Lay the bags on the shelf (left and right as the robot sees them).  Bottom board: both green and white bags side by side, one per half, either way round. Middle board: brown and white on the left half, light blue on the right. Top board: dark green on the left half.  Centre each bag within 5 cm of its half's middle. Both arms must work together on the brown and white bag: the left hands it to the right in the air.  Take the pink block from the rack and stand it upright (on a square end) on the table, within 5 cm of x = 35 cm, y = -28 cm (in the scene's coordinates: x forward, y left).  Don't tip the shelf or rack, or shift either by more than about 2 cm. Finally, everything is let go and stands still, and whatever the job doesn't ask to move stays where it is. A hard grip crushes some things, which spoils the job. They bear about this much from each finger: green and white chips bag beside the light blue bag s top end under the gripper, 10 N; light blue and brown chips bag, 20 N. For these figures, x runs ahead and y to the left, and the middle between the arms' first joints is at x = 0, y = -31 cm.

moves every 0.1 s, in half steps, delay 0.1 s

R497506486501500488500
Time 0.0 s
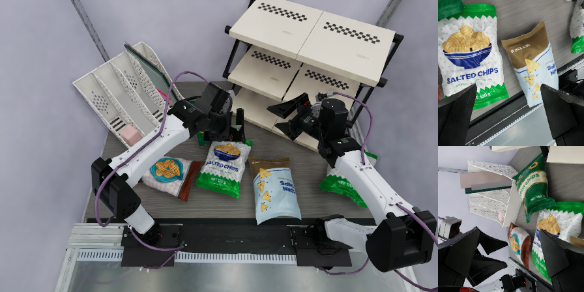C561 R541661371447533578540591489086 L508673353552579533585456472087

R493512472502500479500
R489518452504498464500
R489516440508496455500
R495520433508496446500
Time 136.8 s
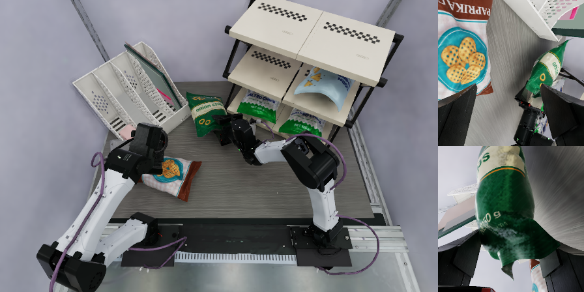C561 R490701393457533584501593464073 L445679349479575562512439578087

R491322496514502549490
R488346495517500541490
R490334489515498542490
R490356489515498537490
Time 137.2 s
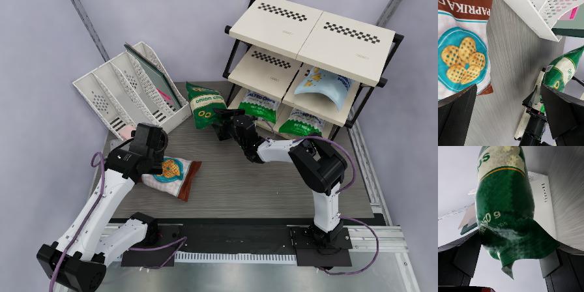C561 R490690393456527586489593465073 L445679349479575562512439578087

R492334484517496538490
R492348484517496534490
R492330480520494535490
R493348481518494531490
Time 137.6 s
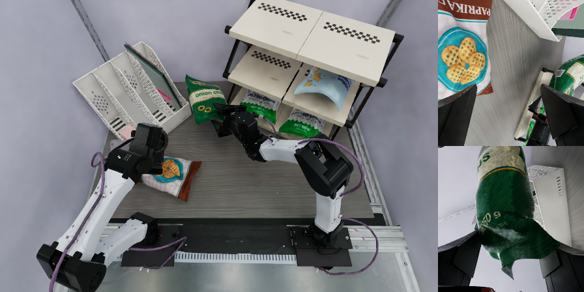C561 R491682393455523586484593466073 L445679349479575562512439578087

R493332474520492530490
R494354476518492527490
R494338467520490526490
R493354470519490524490
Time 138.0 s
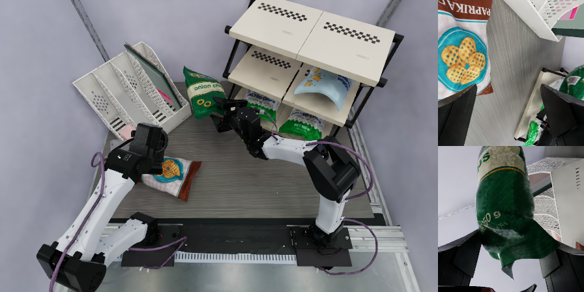C561 R490673392453519586480593469073 L445679349479575562512439578087

R495340460523488518490
R495356464521490519490
R495342455524488512490
R495360460524488512490
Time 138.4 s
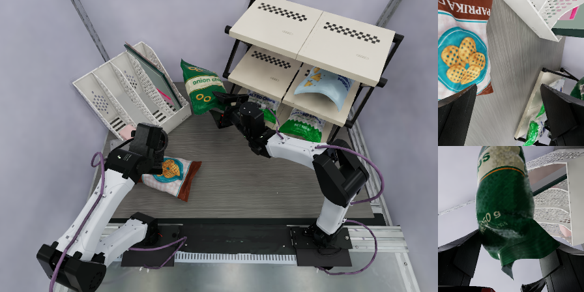C561 R491663391450516585479593471073 L445679349479575562512439578087

R493348447528486501490
R493366452525486505490
R494350440528484497490
R495366446526486502490
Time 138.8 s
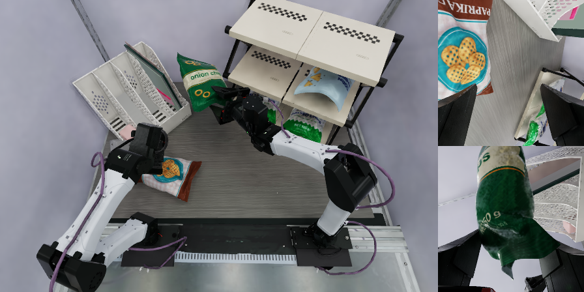C561 R491654388448513584484596475073 L445679349479575562512439578087

R498354436528484493490
R500342426533482485490
R499360433528484488490
R504348426528486485490
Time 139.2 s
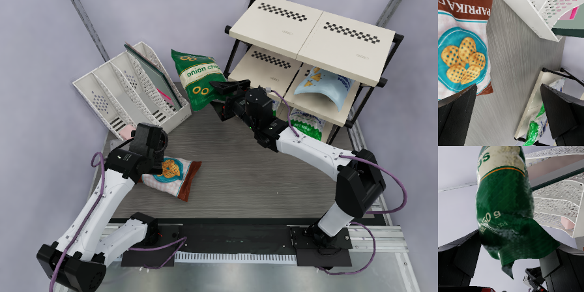C561 R490644384445513583495598481073 L445679349479575562512439578087

R507350422525486483490
R513348421519490479490
R513372433516492487490
R522374433512496489490
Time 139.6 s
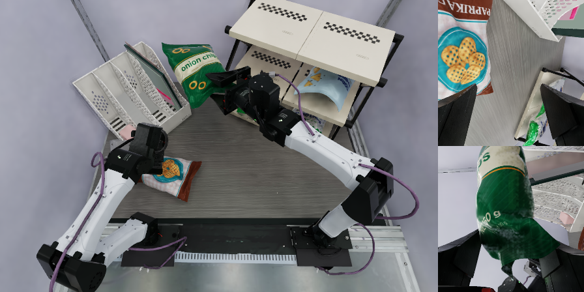C561 R490626377442513580509599490073 L445679349479575562512439578087

R527390443509502491490
R530390449506506490490
R533390458509508495490
R534402466509510495490
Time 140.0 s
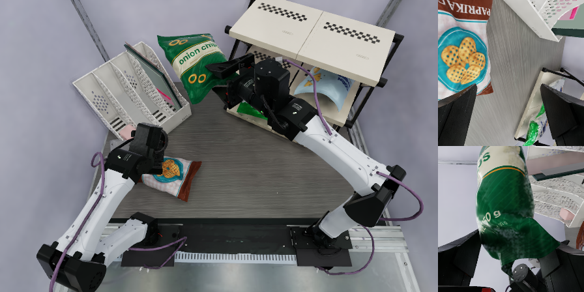C561 R492615372443516581515598492073 L445679349479575562512439578087

R532426479505512497490
R528444488504514498490
R522458495503514501490
R519464497502514504490
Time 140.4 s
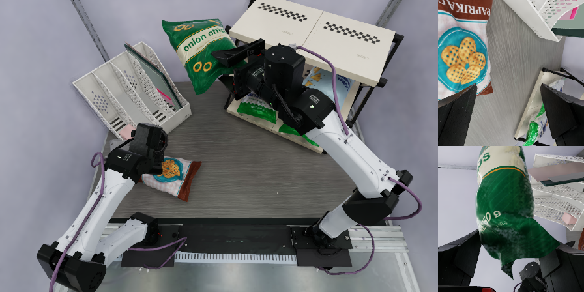C561 R497605371449516584519598493073 L445679349479575562512439578087

R512466494503510505490
R511462490506506508490
R506460486507502510490
R503458485508502512490
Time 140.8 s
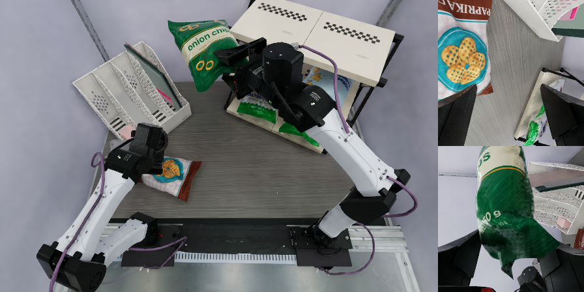C561 R498606373452519586521597490073 L445679349479575562512439578087

R503458485508500512490
R503456485508500512490
R503456485508500512490
R502456483508500512490
R503454485509500513490
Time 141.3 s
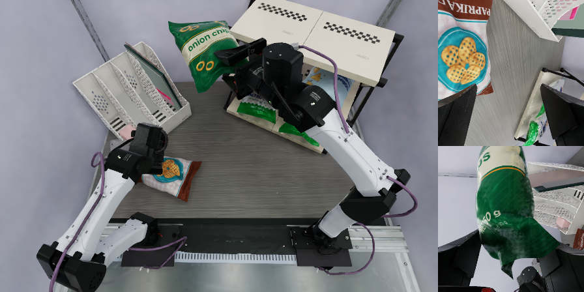C561 R498607373453520586521597490073 L445679349479575562512439578087

R503454485509500513490
R503452485509500513490
R503452485509500513490
R503454485509500513490
R503452485509500513490
R503454485509500513490
R503452485509500513490
R503452485509500513490
R503454485509500513490
R503454485509500513490
R500500500500500500490
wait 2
R499486494
R503472492506500508490
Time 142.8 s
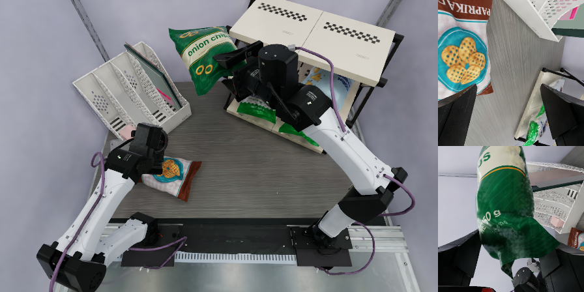C561 R498611373453524585525596487073 L445679349479575562512439578087

R504468491507500510490
R504468491507500510490
R504468491507500510490
R503468489507500510490
R504468491507500510490
R504468491506500508490
R505468493506500508490
R504468491506500508490
R504468491507500510490
R504468491507500510490
R504468491506500508490
R504468491506500508490
R504468491506500508490
R504468491507500510490
R504468491506500508490
R505470493506500508490
R505470493506500508490
R505468493506500508490
R504468491506500508490
R504468491506500508490
R505468493506500508490
R505468493506500508490
R505468493506500508490
R504468491506500508490
R505468493506500508490
R505468493506500508490
R518448500505506518490
R527428504503510528490
R544414516500518534490
R558416526493528539490
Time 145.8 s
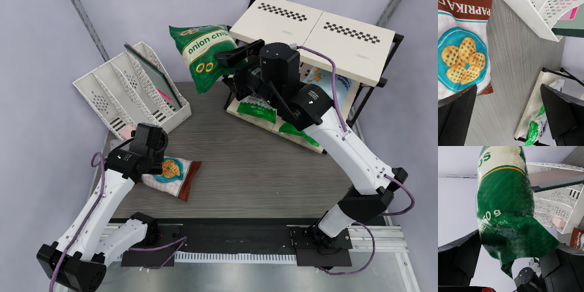C561 R499607373454521586521597488073 L445679349479575562512439578087

R572438539490538532490
R577468548484544526490
R561494545484538517490
R566504549488542511490
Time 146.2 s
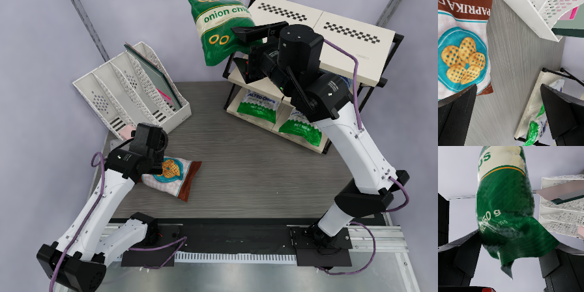C561 R510594379467515593503599485073 L445679349479575562512439578087

R569502552491546509490
R561496545495540507490
R569492552500544509490
R576496555502548508490
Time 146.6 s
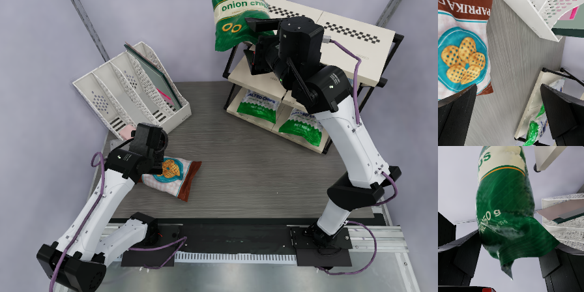C561 R518594386483517597498598482073 L445679349479575562512439578087

R562498547504542507490
R564498555507544505490
R565498561511546503490
R553492551512538505490
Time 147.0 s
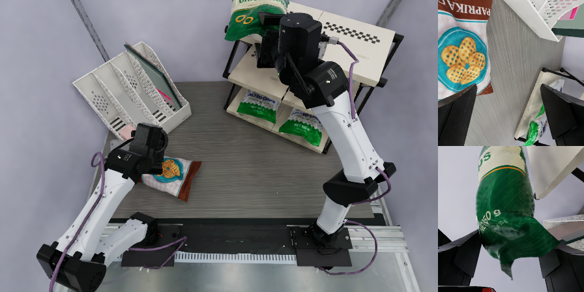C561 R526595393501516599496599484073 L445679349479575562512439578087

R553500560513534503490
R547502557513528503490
R540500551512522501490
R535514550507516501490
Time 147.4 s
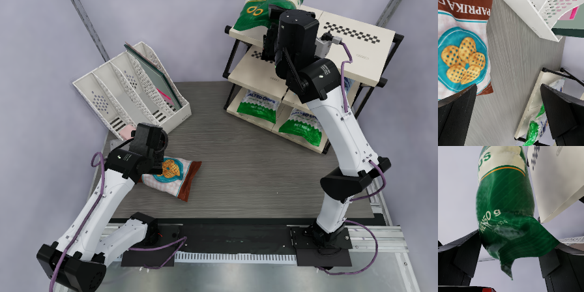C561 R533595401515511598493599490073 L445679349479575562512439578087

R522522547504510500490
R515528542
R511524535
R504520529
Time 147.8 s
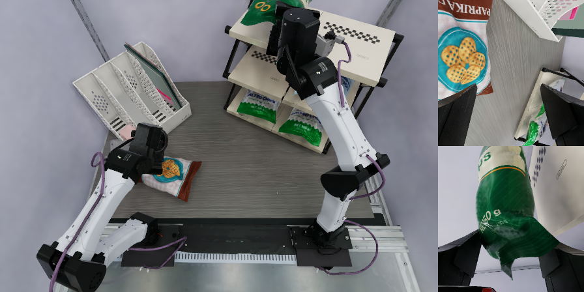C561 R537597406520510597493599492073 L445679349479575562512439578087

R500518527
R498516526
R498520526
R498524526
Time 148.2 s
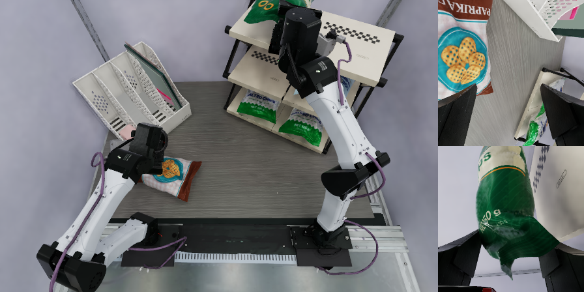C561 R540598409521508597493599493073 L445679349479575562512439578087

R496524522
R494520519
R489516514
R489516513
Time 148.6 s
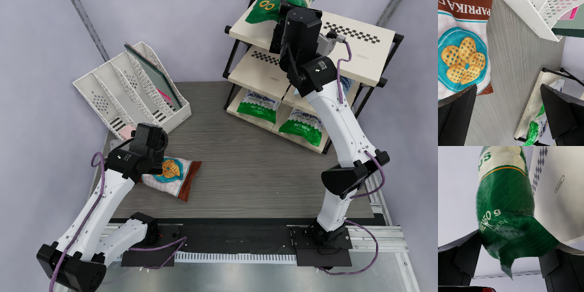C561 R540599411521509597493599493072 L445679349479575562512439578087

R490516512
R490516512
R491514509
R492516511
R492516511
R492516511
R492516511
R492514511
R493514508
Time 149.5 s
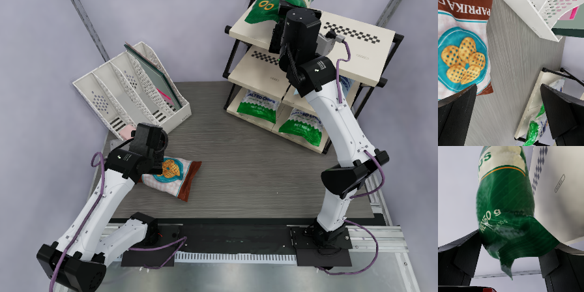C561 R540599411521509597493599493072 L445679349479575562512439578087

R494510505
R497506504
hold
hold
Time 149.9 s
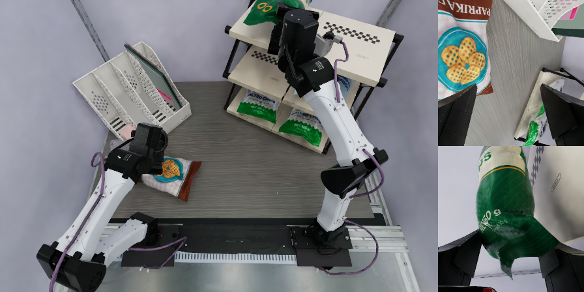C561 R539601412520509598493599492072 L445679349479575562512439578087

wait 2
R498504501500498500515 L494504501495508507500
R498508501500498500515 L488506504490518512500
R498508501500498500514 L482510505484530517500
R501508497 L480510506481538521500
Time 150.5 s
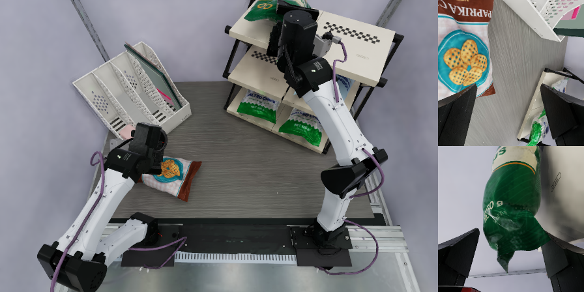C561 R539602413519509598493599493086 L442681349478577560517442580087

R504506494 L484506508481548521500
R506504490 L488500511482554523500
R503500467 L486500512484558522500
R498498445 L484496513486560521500
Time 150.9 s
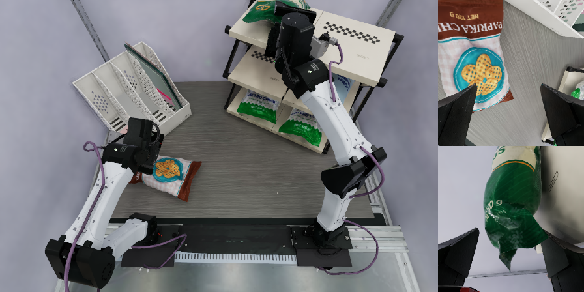C561 R538603415519508598492599494086 L438684349480582554537456582087

R495494417 L484498513488562520500
R491484399 L483498515487564518500
R487482387 L486498516490562516500
R490486388 L486496516492560515500
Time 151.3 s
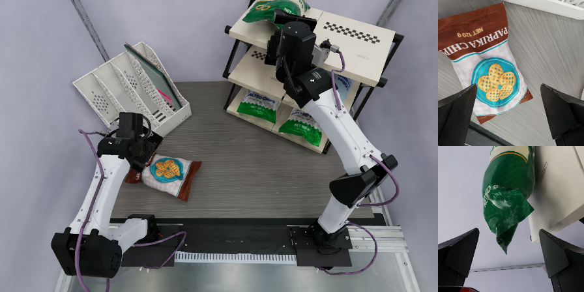C561 R536604405517508598493599493086 L434686349485585550557466575087

R498496409497508499500 L489494514497552511500
R503518415490508494500 L490492516498548510500
R509540417486510489500 L489492517499548507500
R511554416481508485500 L487492518499546507500
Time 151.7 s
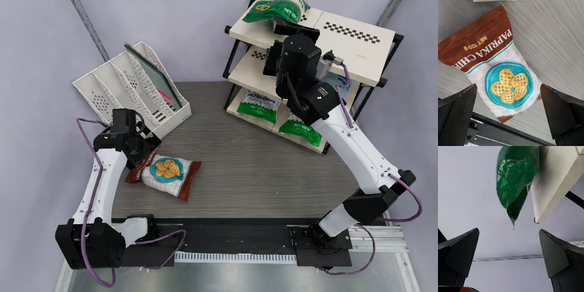C561 R534600392516506599492600495086 L431688349490588547573475563087

R521572424476508479500 L487492518501546506500
R532586436471508474500 L487492518501546506500
R539604449467508470500 L487492518501546506500
R537616454462508466500 L485494519501548506500
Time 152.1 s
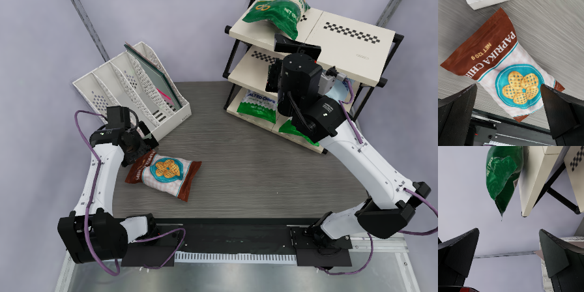C561 R535607382518511598498599489086 L428689350495589544584480550087

R534622453459506465500 L485494519503548505500
R534620453459506465500 L486496516502548504500
R538620451459504465500 L486494516502548504500
R542618451461504464500 L486494516504548503500
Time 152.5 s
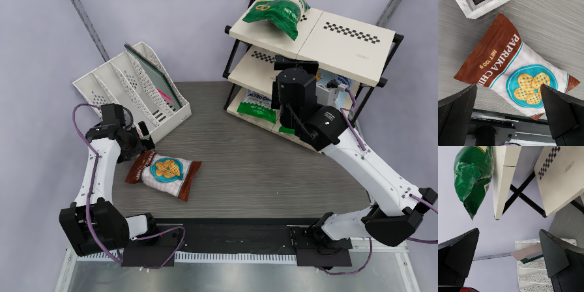C561 R539622377521524595512596474086 L423691351501591542594485532087

R544616450461504464500 L487496514503548501500
R546616449461504464500 L487498509503548501500
R546614449461504464500 L487498509503548501500
R548616448461504464500 L489498510502548499500
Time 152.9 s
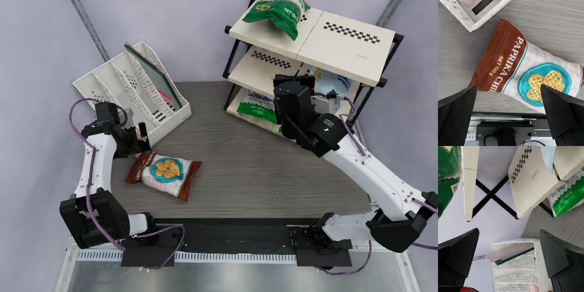C561 R543636373524534591523589461086 L420692352506591540598487514087

R549616448461504464500 L489498510502548499500
R551614447459504465500 L489498510504548498500
R551612447460504466500 L488500508504548498500
R553612446460504466500 L488500508504548495500
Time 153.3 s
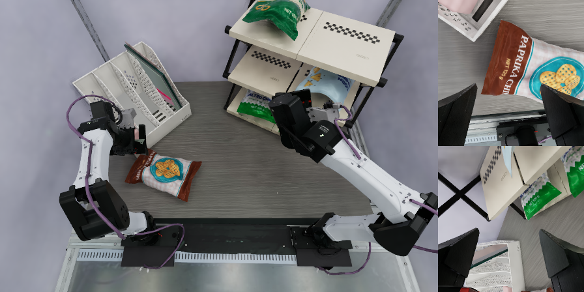C561 R546648369528542586533580450086 L417694353511592537599489498087

R552612444458502467500 L488500508504548495500
R554610443458502467500 L488500508504548495500
R556606442458502467500 L490500507506548495500
R557608439458504467500 L491500509506548495500
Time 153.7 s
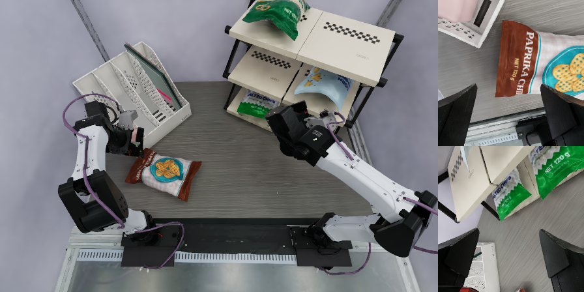C561 R550662364533551580541568440086 L413696354517593534597490479087

R557606437458502467500 L493500508507548492500
R548578448467504474500 L499496507507536492500
R549578448466504473500 L498498505506538490500
R549580448466504473500 L496500506507540492500
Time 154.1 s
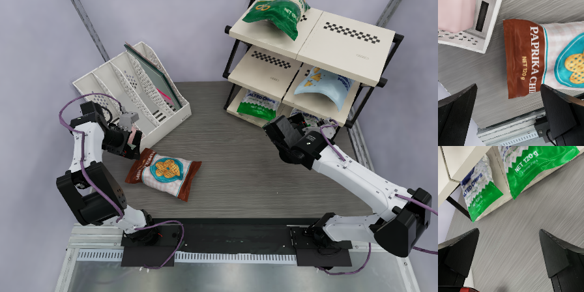C561 R554675360538557573547556432086 L409697354522593531592491462087

R552590444462504470500 L495500507508542489500
R546572449466502473500 L490506507508548489500
R536546461473502478500 L488506506510554488500
R532526466482502482500 L487510509512560489500
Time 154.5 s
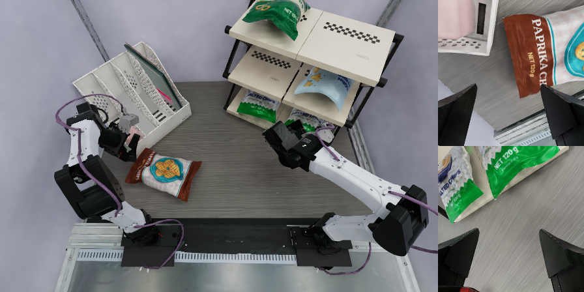C561 R557683356541562567550546427086 L405700355528592526582491444087

R531522468482502482500 L486512507514564488500
R531522468482502482500 L490514507516564487500
R531522468484502481500 L490512507515564486500
R531522468484504481500 L501506506513548486500
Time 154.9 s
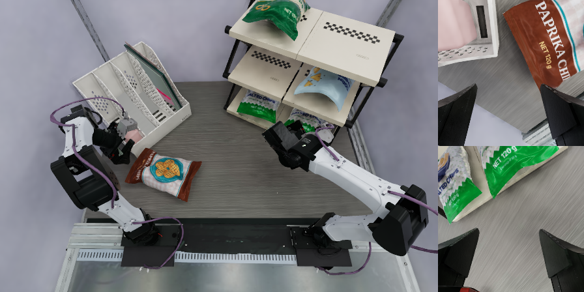C561 R557684356541562567550546427086 L400703356534591522567493426087

R532522470484504481500 L505504506513542486500
R532522470484504481500 L510504506513536486500
R532520470484502481500 L510504506512534485500
R532520470484502481500 L510502506510526484500
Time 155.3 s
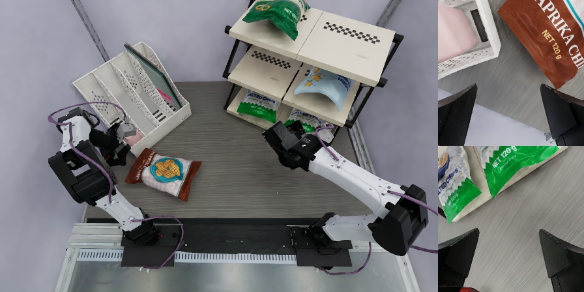C561 R557684356541562567550546426086 L398706357539590518551496414087

R532520470485504483500 L513502504508522485500
R532520470485504483500 L516500505508520485500
R532520470485504483500 L517502507508520485500
R532520470484502481500 L516504505508518485500
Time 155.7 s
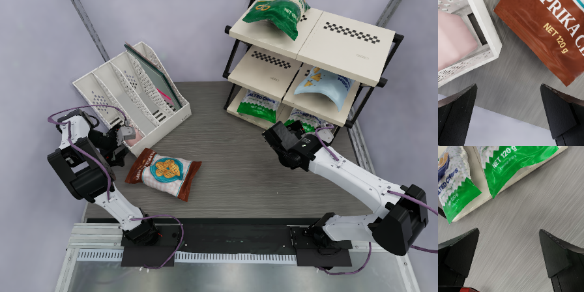C561 R557684356541562567550546426086 L397708358541590515540498408087

R532520470484502481500 L515500503508512485500
R530520471485502483500 L517494502506506486500
R528518472486504485500 L519492502503504485500
R529518474486504485500 L521492501503502485500
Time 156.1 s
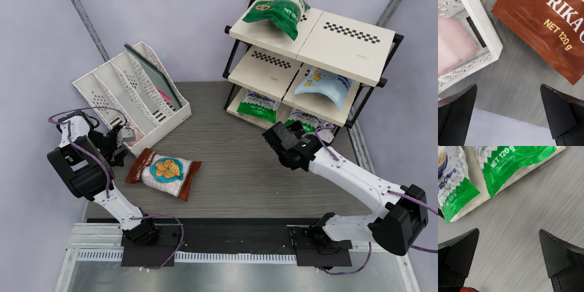C561 R557684356542563566550544426086 L396710359542589515535499406087

R527516475486502485500 L521492501503500485500
R527516475487502484500 L521490501503500485500
R526516476487502484500 L521490501503500485500
R526516476487502484500 L521490501503500485500
R526516476488502486500 L520490499503500485500
R526516476487502484500 L520490499502500486500
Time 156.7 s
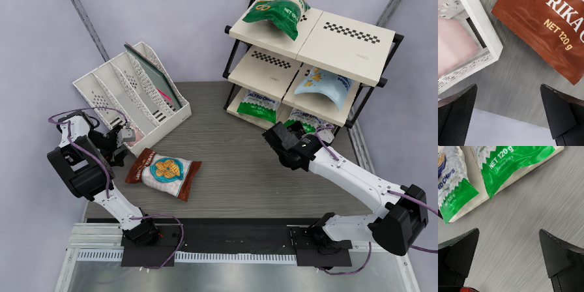C561 R558684356542563566550544426086 L396710359543589515534499406087

R526516476487502484500 L518492500502500486500
R524514476488502486500 L515492499501500488500
R524514476488502486500 L515492499501500488500
R524514476488502486500 L513492500501500488500
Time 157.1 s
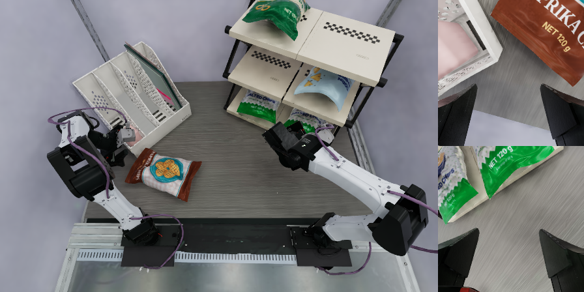C561 R558684355542563565550544426086 L397709359544589515534499406087

R524514476488502486500 L513492500501498488500
R524514476488502486500 L513492500501498488500
R524514476488502486500 L513494500501498488500
R519510481491502487500 L513494500502498490500
R516506487493502490500 L513494500501498488500
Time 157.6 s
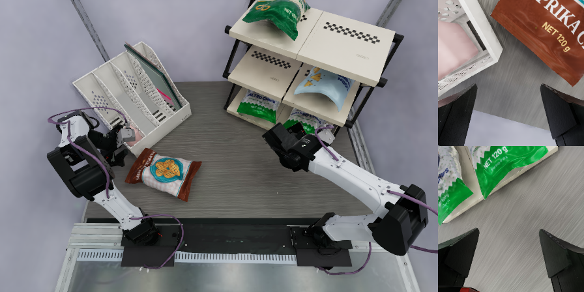C561 R559686354544564563552539424086 L397709359544588515534499406087

R513504491496502493500 L513494500502498490500
R512500494497502495500 L513494500501498488500
R511500495499502494500 L513494500502498490500
R511500495499502494500 L513494500502498490500
R508500494499502494500 L513494500502498490500
R511500495499502494500 L513494500502498490500
